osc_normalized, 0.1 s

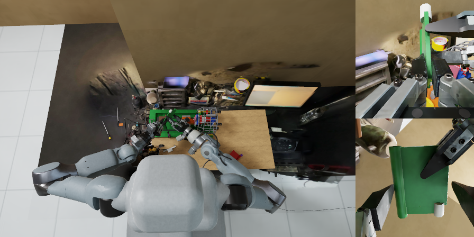R 395 18 419, 70 70 -11, -38 50 78, 72. L 385 35 411, 69 -71 -11, -70 -70 12, 6. Camera 60 -28 1460, 29 0 -96, -3 -100 -1

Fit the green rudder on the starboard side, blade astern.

[-0.027, -0.031, 0.007, 0.000, 0.000, 0.000, -0.42, 0.021, 0.019, -0.002, 0.000, 0.000, 0.000, 1.00]
